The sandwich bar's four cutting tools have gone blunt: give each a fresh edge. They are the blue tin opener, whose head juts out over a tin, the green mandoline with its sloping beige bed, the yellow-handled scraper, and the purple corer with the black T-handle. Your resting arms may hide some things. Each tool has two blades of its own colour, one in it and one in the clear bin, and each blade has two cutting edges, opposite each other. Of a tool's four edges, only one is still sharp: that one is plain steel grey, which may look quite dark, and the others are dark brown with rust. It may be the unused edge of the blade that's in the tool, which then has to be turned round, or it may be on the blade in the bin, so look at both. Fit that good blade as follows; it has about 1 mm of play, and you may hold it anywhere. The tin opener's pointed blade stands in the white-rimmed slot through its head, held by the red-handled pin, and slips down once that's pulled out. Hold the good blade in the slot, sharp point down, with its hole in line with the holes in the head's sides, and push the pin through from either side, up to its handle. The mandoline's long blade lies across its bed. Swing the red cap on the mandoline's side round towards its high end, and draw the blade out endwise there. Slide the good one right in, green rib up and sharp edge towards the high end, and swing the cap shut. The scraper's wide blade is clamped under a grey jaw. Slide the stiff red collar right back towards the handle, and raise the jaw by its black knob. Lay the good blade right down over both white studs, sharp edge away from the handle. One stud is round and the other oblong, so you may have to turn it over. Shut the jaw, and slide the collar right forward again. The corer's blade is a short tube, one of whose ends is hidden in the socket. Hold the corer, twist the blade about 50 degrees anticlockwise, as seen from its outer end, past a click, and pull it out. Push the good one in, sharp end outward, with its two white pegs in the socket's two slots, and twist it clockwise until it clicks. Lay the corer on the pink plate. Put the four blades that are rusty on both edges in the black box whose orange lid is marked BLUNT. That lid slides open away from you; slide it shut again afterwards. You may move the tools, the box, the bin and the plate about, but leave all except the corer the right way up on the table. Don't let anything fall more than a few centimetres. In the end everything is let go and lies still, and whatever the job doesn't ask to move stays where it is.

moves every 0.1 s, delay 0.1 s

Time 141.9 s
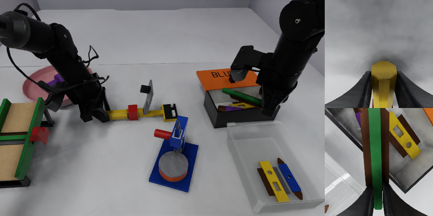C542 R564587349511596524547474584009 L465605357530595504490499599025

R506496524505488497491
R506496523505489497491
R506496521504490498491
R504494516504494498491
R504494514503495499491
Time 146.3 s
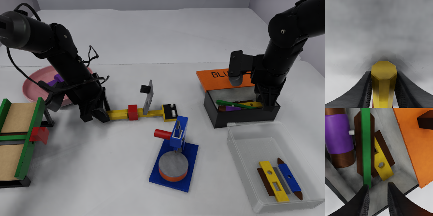C542 R566592362512594533524465590020 L465605357530595504490499599025

R496478480498507503500
R496485475496514505500
R496493472495519506500
R496501470495522507500
R496505469495524507500
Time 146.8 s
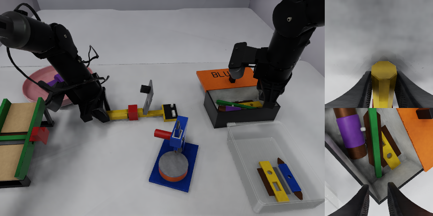C542 R565587355514595529538468587020 L465605357530595504490499599025

R495506469495525507518
R495505469495525508518
R495505469495525508509
R496505469494525508500
R495505470494525508500
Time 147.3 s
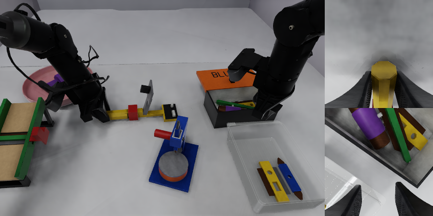C542 R563590344513597520566477571037 L465605357530595504490499599025

R495505469494525507500
R496505469495525507500
R497506469495526507500
R496506470495526507500
R496505473495524507500
